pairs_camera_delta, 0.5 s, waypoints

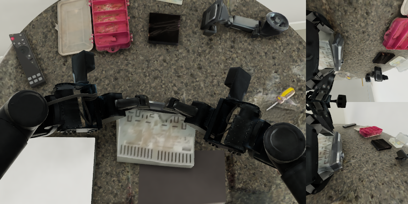R 62 28 897, -56 -11 82, 72 43 55, 107. L -43 18 900, 64 3 77, 75 -26 -61, 107. Camera 910, 0 -31 -95

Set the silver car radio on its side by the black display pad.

R: position x=-15 y=-9 z=-44 rotation rx=+9.7 ry=-0.9 rz=-0.8 | L: position x=+10 y=-5 z=-46 rotation rx=+9.2 ry=+2.1 rz=-0.3
